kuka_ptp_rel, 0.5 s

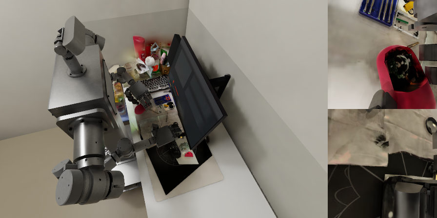R joints -141 115 -140 112 39 19 102, 322 -103 42, 9 41 -91, -93 36 7, 86, tips -60 -46 148, -85 -143 146, -63 -166 144, -6 -90 64. L joints -52 -90 -103 121 -94 -78 -75, 223 139 72, -7 -5 -100, 74 -67 -1, 48, tips -57 82 129, -68 144 127, -40 155 127, -11 105 32. Camera 181 -537 973, 16 55 -82, 96 -28 0

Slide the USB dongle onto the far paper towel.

R: PTP_REL {A1 2.36, A2 1.91, A3 -0.44, A4 -4.89, A5 -0.29, A6 2.58, A7 0.12}
R: GRIP(87.0)
L: GRIP(46.6)
